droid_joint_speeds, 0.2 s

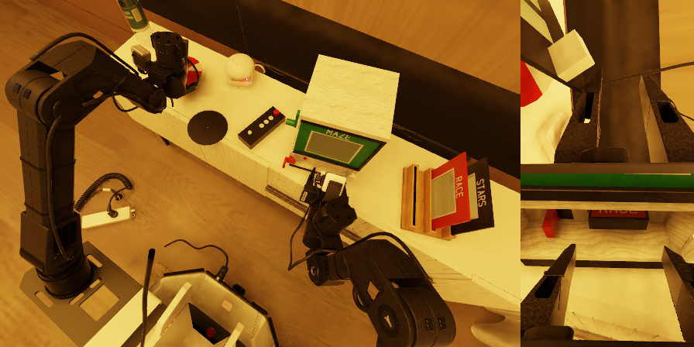R joints 37 127 -55 -82 -23 -10, 472 -54 331, 92 24 -32, 25 -97 0, 66. L joints 4 106 -65 -51 33 -84, 543 460 442, 75 61 -25, 37 -7 93, 27. Camera 183 -33 919, 32 21 -92, 54 -84 0

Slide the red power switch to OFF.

[0.00, 0.00, 0.00, 0.00, 0.00, 0.00, 0.35, -0.12, 0.19, -0.02, -0.11, 0.43, -0.08, 0.74]
